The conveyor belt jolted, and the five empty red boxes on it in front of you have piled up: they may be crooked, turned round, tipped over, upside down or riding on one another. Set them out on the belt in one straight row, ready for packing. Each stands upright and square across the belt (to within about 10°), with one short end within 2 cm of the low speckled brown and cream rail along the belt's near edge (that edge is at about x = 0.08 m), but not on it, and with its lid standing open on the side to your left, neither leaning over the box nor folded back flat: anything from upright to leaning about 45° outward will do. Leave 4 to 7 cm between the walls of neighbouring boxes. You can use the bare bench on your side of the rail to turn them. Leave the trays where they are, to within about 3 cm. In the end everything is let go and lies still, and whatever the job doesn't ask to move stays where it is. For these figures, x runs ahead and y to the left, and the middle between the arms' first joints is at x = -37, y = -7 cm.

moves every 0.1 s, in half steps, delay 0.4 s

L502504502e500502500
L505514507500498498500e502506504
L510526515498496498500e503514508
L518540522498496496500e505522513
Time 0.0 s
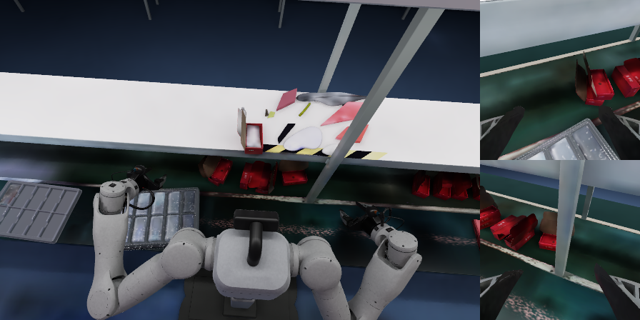C557 R615743348475556579595497532082e592749243 L415745389534559574591499459083e403730265

L527550529499494494500e508528517
L537560532499494494500e510534519
L550566536499494494500e511536525
L562568539499494494500e513540530
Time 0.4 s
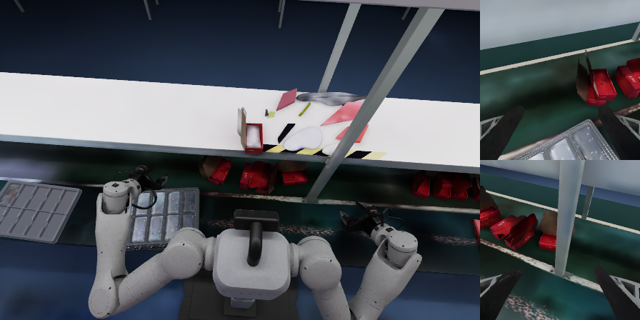C557 R615743348475556579595497532082e592749243 L417750392533559574592498461083e404732267

L576568539497496494500e514540536
L586566538496498496500e516540540
L597562535e517540542
L605558530498502498500e519538544
